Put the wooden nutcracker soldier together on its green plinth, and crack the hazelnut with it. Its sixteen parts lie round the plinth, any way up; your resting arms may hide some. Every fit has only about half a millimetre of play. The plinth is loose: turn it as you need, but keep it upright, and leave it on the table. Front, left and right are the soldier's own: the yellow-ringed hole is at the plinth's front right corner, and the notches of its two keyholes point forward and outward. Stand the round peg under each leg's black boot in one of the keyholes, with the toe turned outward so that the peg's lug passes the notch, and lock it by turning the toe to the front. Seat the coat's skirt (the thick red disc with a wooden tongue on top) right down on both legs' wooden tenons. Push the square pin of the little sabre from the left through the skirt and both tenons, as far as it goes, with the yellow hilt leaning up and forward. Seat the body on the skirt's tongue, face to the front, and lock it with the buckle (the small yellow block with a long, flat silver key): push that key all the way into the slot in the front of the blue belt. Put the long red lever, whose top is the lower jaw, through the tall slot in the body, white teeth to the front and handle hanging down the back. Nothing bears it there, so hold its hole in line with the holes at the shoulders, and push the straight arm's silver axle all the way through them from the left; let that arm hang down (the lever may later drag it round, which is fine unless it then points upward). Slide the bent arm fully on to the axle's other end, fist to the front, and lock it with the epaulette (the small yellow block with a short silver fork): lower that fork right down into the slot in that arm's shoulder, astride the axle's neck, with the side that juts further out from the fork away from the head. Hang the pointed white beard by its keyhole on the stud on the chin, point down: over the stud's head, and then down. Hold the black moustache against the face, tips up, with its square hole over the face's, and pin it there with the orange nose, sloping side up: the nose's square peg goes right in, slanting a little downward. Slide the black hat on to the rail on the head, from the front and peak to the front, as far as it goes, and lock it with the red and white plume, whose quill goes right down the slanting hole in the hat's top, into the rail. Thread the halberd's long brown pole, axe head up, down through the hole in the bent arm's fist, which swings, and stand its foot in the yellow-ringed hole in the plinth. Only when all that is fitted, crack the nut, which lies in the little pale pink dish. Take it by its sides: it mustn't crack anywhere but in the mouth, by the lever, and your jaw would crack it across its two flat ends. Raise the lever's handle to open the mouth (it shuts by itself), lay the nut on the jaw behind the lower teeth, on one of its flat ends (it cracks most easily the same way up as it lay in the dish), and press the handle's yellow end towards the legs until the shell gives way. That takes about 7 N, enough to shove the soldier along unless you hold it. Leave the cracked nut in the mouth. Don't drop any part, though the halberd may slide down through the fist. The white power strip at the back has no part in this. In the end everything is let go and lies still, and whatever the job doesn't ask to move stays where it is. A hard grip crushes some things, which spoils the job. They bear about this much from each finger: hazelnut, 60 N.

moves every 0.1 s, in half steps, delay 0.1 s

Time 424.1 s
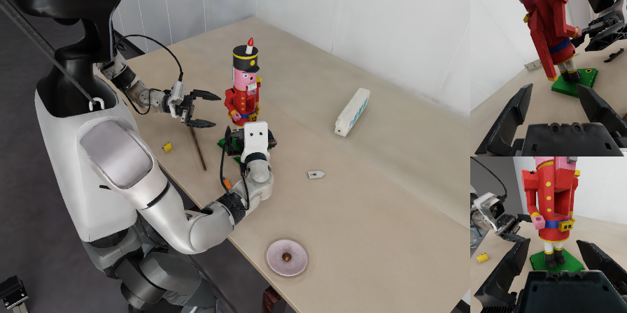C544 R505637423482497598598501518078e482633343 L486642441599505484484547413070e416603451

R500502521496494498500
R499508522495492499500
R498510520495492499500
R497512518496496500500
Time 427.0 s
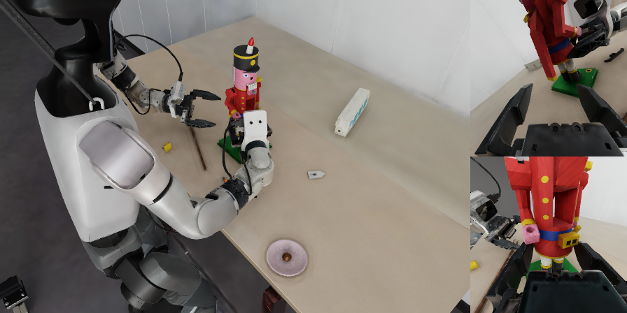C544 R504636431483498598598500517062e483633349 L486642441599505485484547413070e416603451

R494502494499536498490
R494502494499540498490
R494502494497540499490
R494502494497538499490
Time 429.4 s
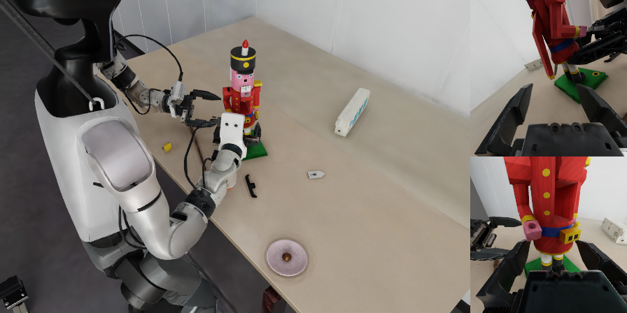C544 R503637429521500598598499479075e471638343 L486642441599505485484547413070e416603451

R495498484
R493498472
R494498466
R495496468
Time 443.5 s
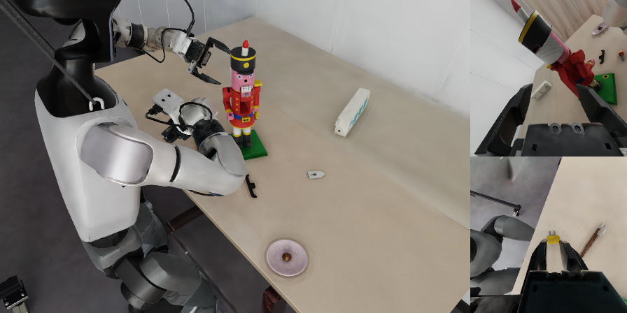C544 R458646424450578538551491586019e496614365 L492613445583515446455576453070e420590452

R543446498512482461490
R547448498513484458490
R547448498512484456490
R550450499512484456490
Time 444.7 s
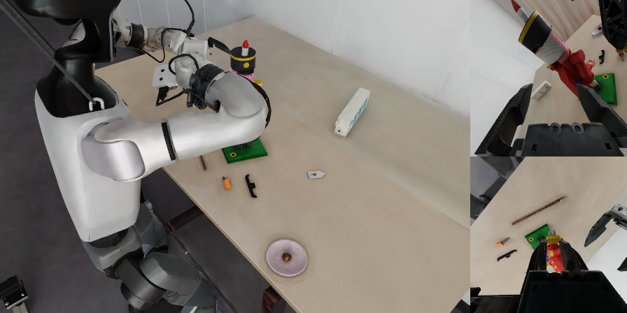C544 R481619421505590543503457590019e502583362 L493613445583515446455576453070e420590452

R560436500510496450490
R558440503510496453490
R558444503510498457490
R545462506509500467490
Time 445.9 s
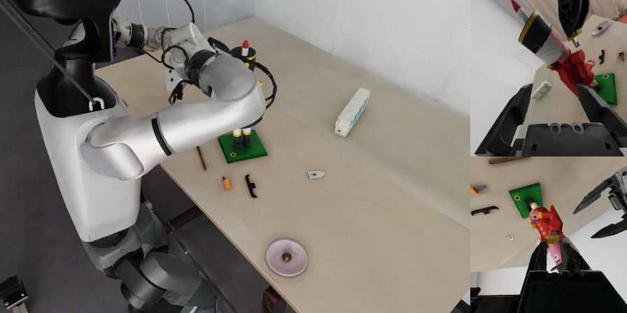C544 R494608422537579549478456587019e501574359 L493613445583515446455576453070e420590452

R513488506506504499490
R511488507506504499490
R510490506506504499490
R506492503
R504494502
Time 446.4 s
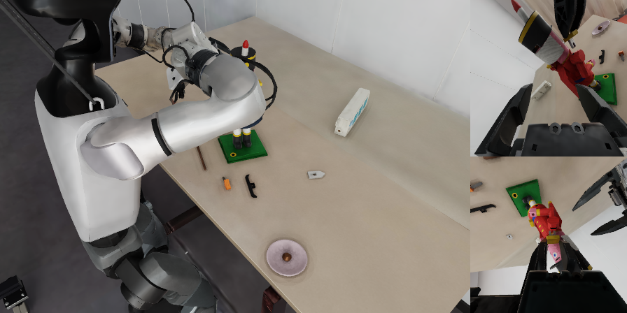C544 R495607422539577550480454587019e501574359 L493613445583515446455576453070e420590452

hold
hold
hold
hold
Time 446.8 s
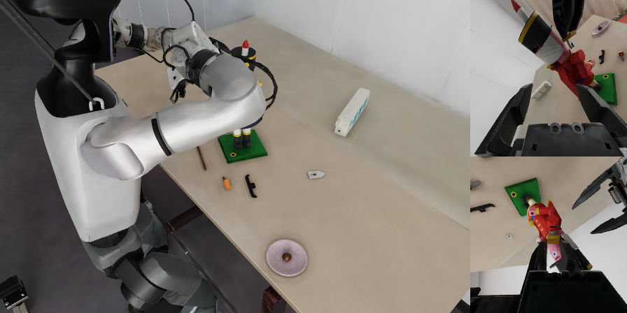C544 R495607422539577550480454586019e501574359 L493613445583515446455576453070e420590452

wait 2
R498502501
R499502503
R498506504
R499508505
R500510504
R501512502
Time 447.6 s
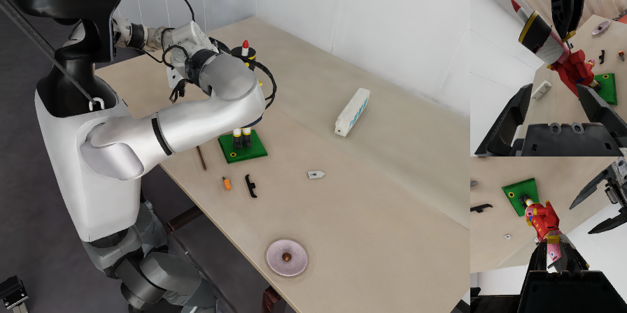C544 R495607424539576552479453586019e501574360 L493613445583515446455576453070e420590452

R500510500
R500508500
R501508497
R501508497
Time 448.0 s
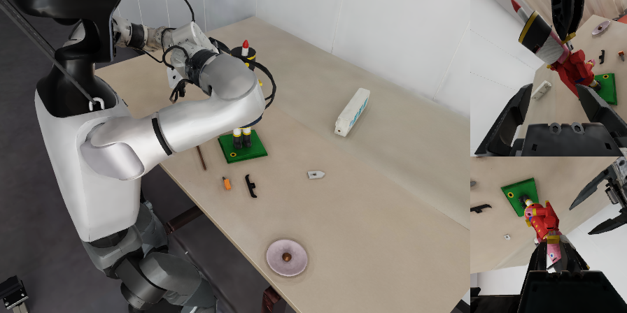C544 R495607424539576551480453586019e501574360 L493613445583515446455576453070e420590452

R501508497
R499506498
R500504500
hold
hold
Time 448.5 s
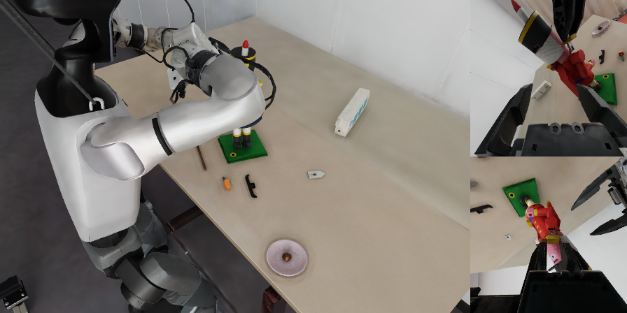C544 R495608424539577551480453586019e501574360 L493613445583515446455576453070e420590452

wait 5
R503500501501500497490
hold
hold
hold
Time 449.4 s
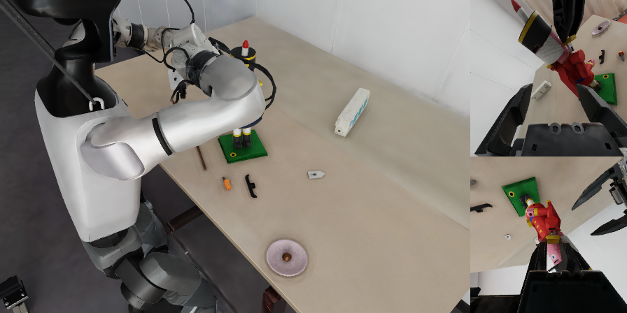C544 R495608424540577551479454586019e501574360 L493613445583515446455576453070e420590452

hold
R498500501
R497504502
R499504503
R499506503
R499508503
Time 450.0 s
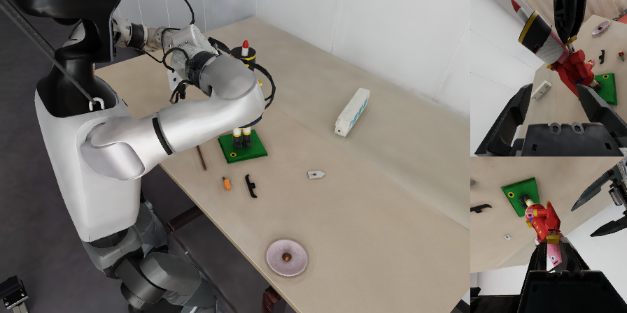C544 R495609424540576551479454586019e500574361 L493613445583515446455576453070e420590452

R499508503
R500510504
R500514504
R500516507
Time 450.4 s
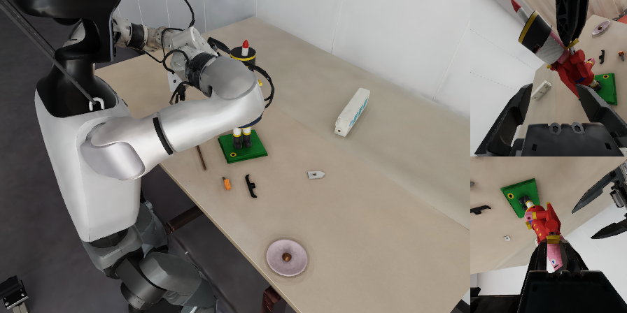C544 R495611425540576551479454586019e500575362 L493613445583515446455576453070e420590452

R501514506
R501512506
R503510505
R502506503
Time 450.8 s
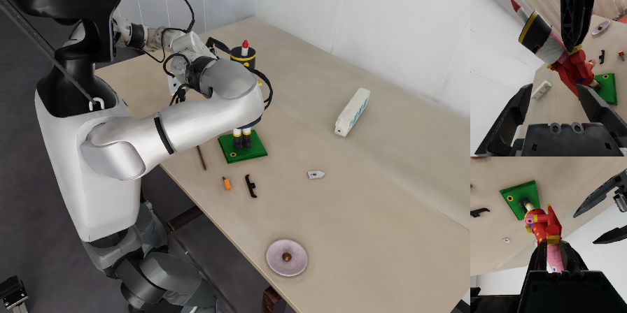C544 R494613426540576551479454586019e500576363 L493613445583515446455576453070e420590452

R503504501
R502504499
R502504499
R502504499
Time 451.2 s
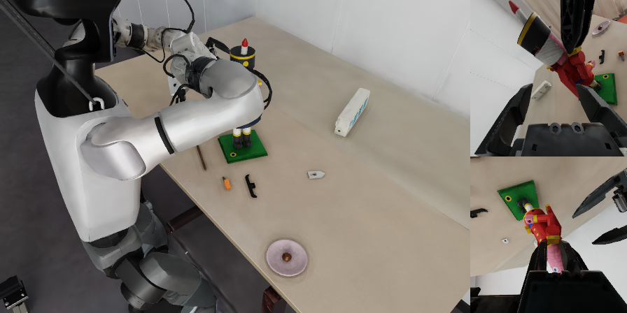C544 R494613426540576552479453586019e500576363 L493613445583515446455576453070e420590452

R503504498
R501504497
R501504497
R501504497
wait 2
R501502497498500501515
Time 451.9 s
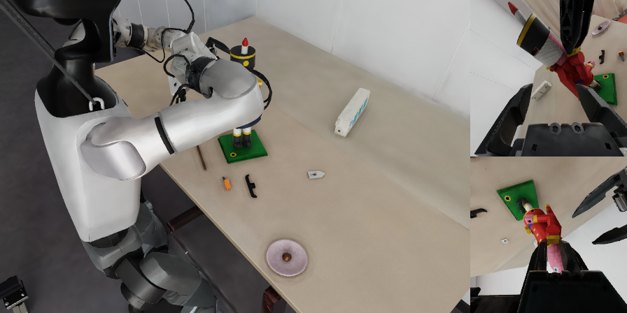C544 R494613427540576552479453586019e500577363 L493613445583515446455576453070e420590452

R501502497498500501515
R500500500500500500510
R498492504
R498492504
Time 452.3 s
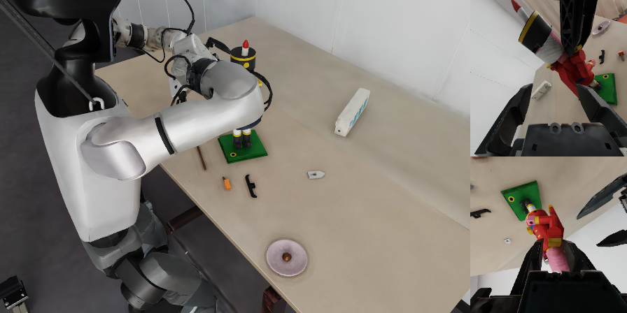C544 R495614426540577550480455587032e501577363 L493613445583515446455576453070e420590452

R498492504
R498494504
R496494500
R495492499
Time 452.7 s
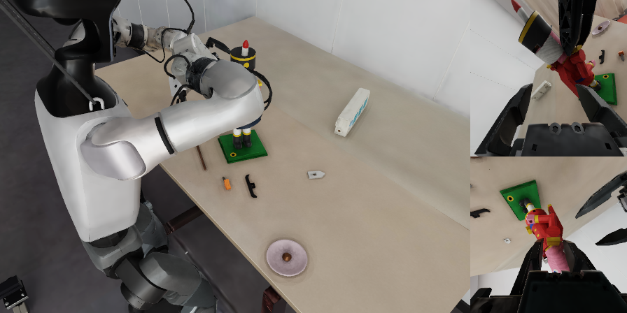C544 R495613426540577550480454586032e500576363 L493613445583515446455576453070e420590452

R489484490
R488476484
R487476482
R486482485
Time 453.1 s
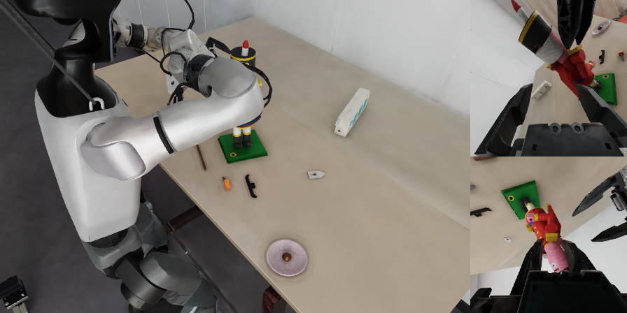C544 R493610424540576551479454586032e500575362 L493613445583515446455576453070e420590452

R492490491
R497496495
hold
hold
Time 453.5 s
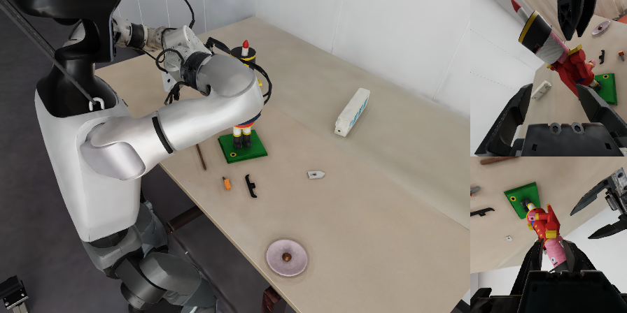C544 R492609423540576551479454586032e500574362 L493613445583515446455576453070e420590452

hold
R498498485497502499510 L497490495504500500500
R496496473496504500510 L493478492509502499500
R506506450489508497505 L487460482522504499500
R518518436483510494500 L483448475530504499500
R517518453485508495500 L487466478523502500500
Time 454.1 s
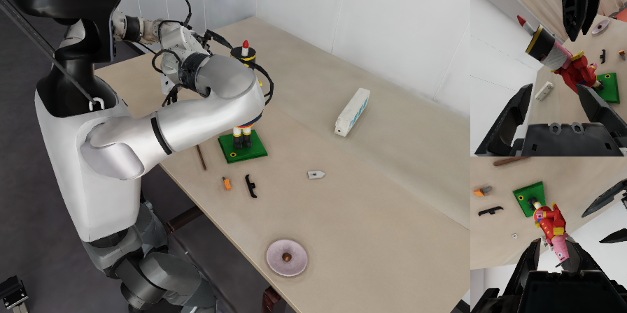C544 R493609416543578545482458589041e500572358 L491605443582520447457582463070e416585451

R529532462485506495500e498488473 L490476478520502502500
R543542466484506496500e502494471 L491474477524504502500
R556556458477506497500 L489458477530504499500
R556562465477504497500 L490464478531504501500
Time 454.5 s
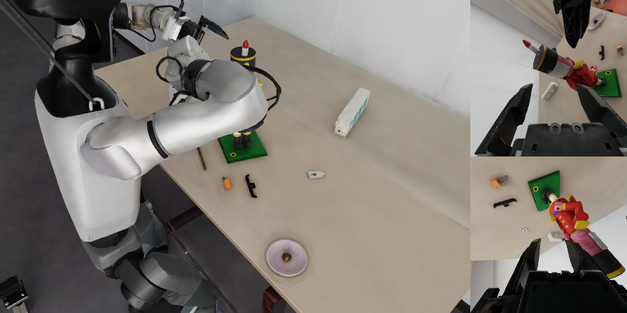C544 R500614409547580536485467593041e501572353 L489598440582526449457587477070e411580449

R564560474480504498500 L491470480529504502500
R565558481482504497500 L492472479529504502500
R549542485486502496500 L495482487522502501500
R550542487486502496500 L496482489521502500500
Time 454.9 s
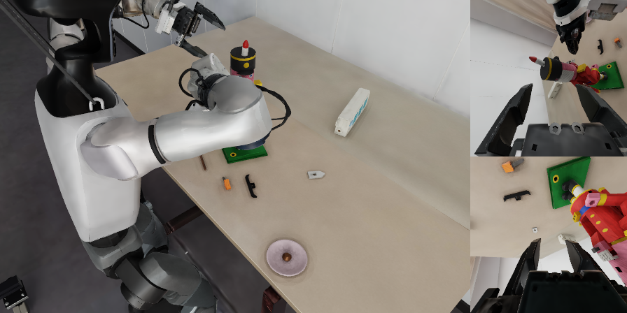C544 R510623405548583527487477596041e502575350 L488591436581534452457590492070e408577448

R556548486485502497500 L496480489523502500500
R567558484483502498500 L495474487530502499500
R549544488487502498500 L497484490522502501500
R548544491487500498500 L498488492522500501500
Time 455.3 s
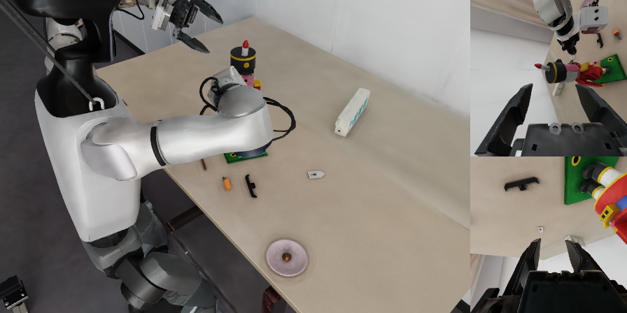C544 R519631403549585519489484598041e503578350 L487586434580540456459591507070e407575447

R554548489487500498500 L498486492523500500500
R566558487483502498500 L497480488530502499500
R550542490487502498500 L499488494521502500500
R550542490487502498500 L500488496523502500500
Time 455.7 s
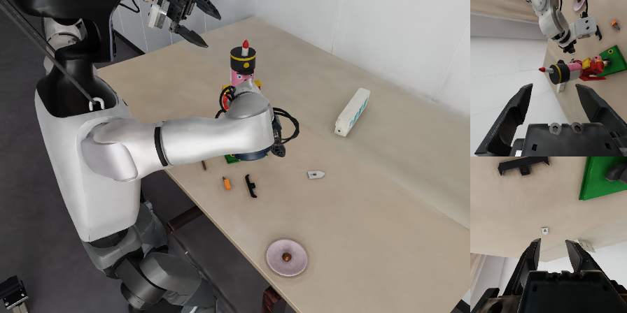C544 R526638402549586514489490599041e504582352 L486583432580544460460590518070e407574446

R557546490486502499500 L502488492531502501500
R558548489486502499500 L501486490532502500500
R551536489488502500500 L502488492535502500500
R544530488490502499500 L505488493539502500500
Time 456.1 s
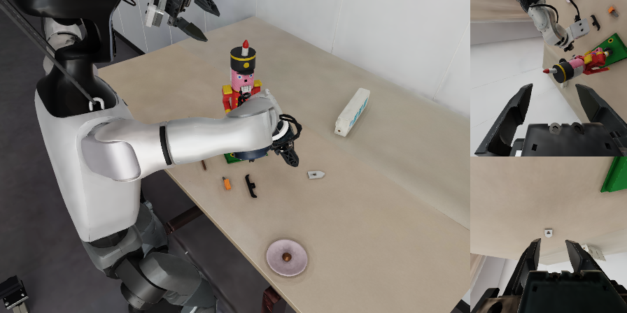C544 R535646402549587507490497600041e504586357 L486579430580550468461585536070e408571446

R528518493493500500500 L509490492546504499500
R517510493 L509496495547502498500e523494503
R508504493 L511502498547502498500e523496503
R503504494 L513500499548502495500
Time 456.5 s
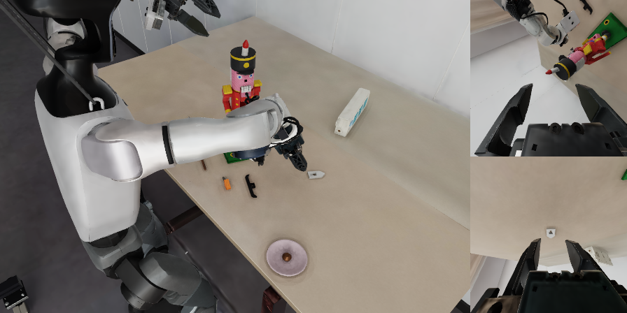C544 R538648402549587506491499600041e504588359 L487578428579557479464572559070e411569445

R503504494 L516502500550504494500
R503504494 L518510503549502497500
R503502494 L522518506549502497500
R502502496 L523522507548502495500
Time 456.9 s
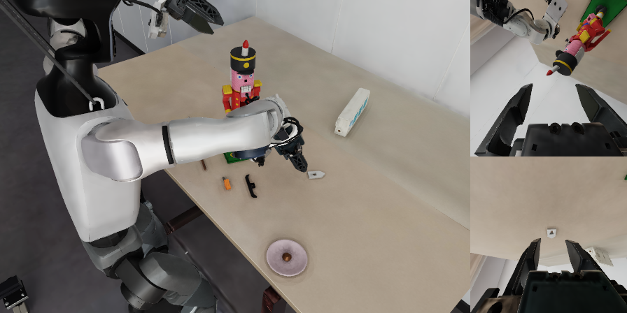C544 R539649401549587505490500600041e504588359 L490578426581559493469553579070e415568445

L525528511548502495500
L528530512548502495500
L531538514547502498500
L531540517545500497500
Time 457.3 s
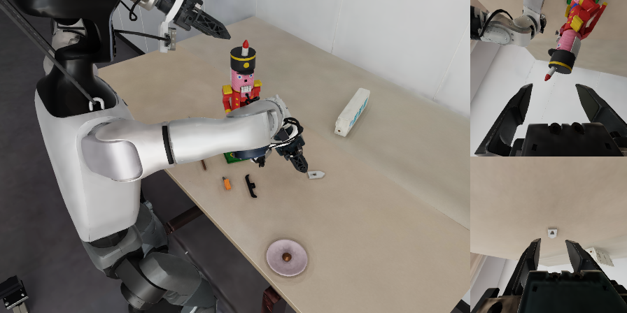C544 R539649401549587505490500600041e504588359 L494582426582557506473529592070e418567445

L523532516533498497500
L519526517526498497500
L516524516520498498500
L515522514518500499500
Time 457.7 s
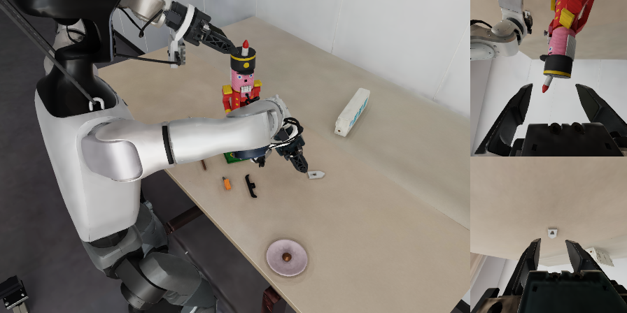C544 R539649401549587505490500600041e504588359 L497587427583554514474515596070e422567445

L514518513517498497500
L513516511515498498500
L513516511512498497500
L512516512512498497500
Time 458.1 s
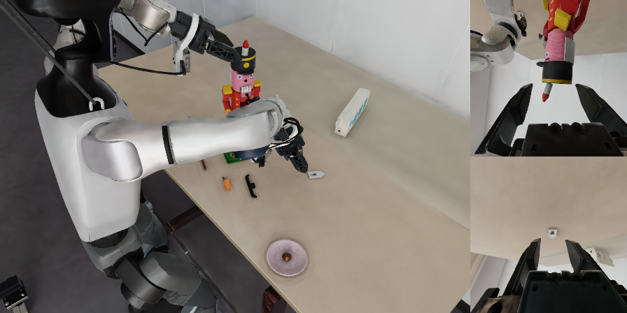C544 R539649401549587505490500600041e504588359 L499590427583553517476506597070e425567446

L512516512512498497500
L508510509508498498500
L505504509
L503502510
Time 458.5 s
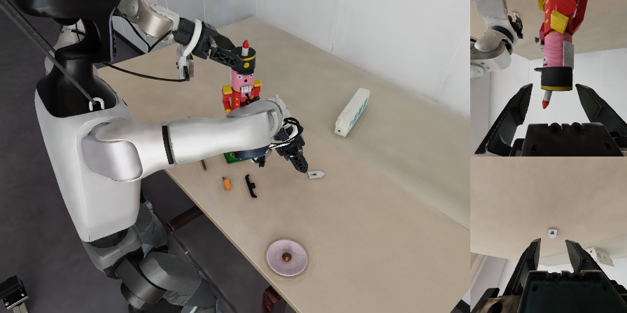C544 R539649401549587505490500600041e504588359 L500592427584551520476502597070e426568446

L503502510
L503502510
L502500508
L503500505
L503500505
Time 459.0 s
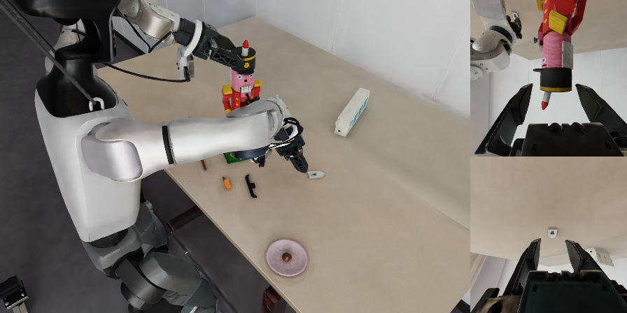C544 R539649401549587505490500600041e504588359 L500592428584551520475501597070e426568446

hold
hold
hold
hold
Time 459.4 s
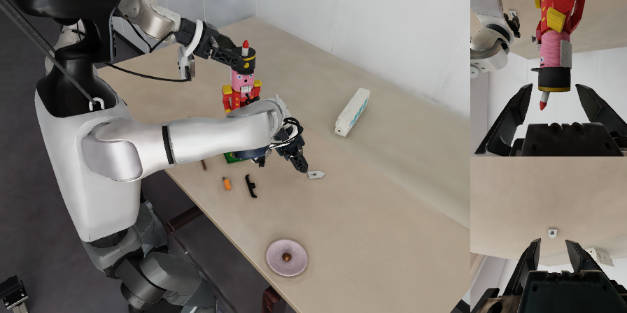C544 R539649401549587505490500600041e504588359 L501592429584550521475501597070e426568446

R503506501
R506512503
R514522504
R516528504500502500500
R515520503
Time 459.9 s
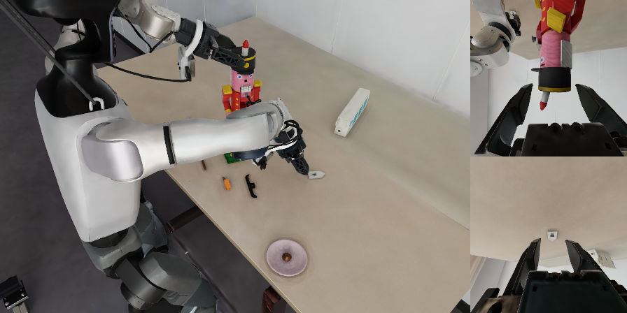C544 R540652401548587504491500600041e504590360 L501592429584550521475501597070e426568446

R514516501
R513514502
R510516501
R510512501
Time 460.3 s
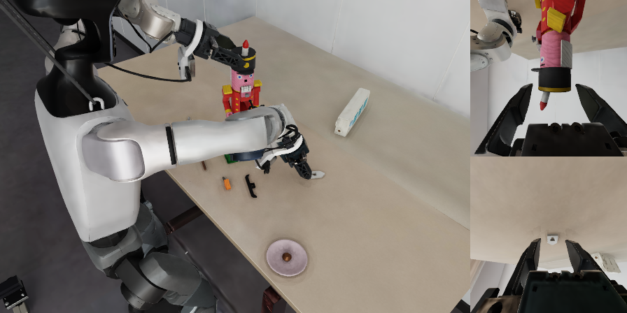C544 R542655402549587504491500600041e503593362 L501592429584550521475501597070e426568446

R509512499
R510512501
R509510499
R507510500
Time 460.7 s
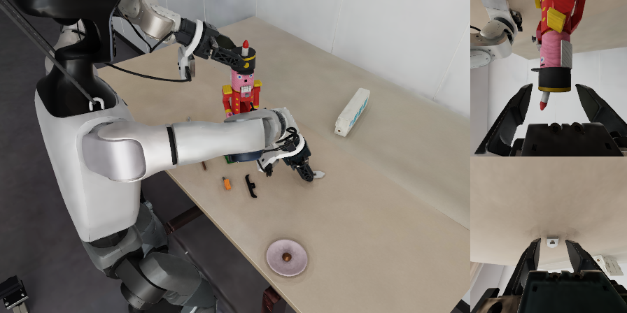C544 R544658402549587505491500600041e502595364 L501592429584550521475501597070e426568446

R506506499
hold
R499504498500498500467
R497504499498498501467
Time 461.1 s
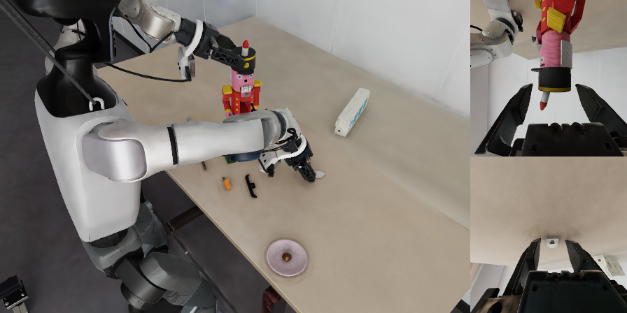C544 R545658402549587505492499600035e502596365 L501592429584550521475501597070e426568446

R496504500498498501480
R497502499498500501490
R496502500500500500490
R496502500501500502490
